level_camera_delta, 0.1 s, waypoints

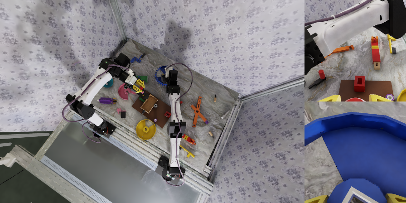R 114 869 421, -14 64 75, 98 1 18, 40. L -60 634 222, 83 25 -50, -52 1 -85, 19. Camera 942, 0 97 23, 100 0 0

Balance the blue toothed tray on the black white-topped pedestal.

R499504500500499500460 L500500500499500500481
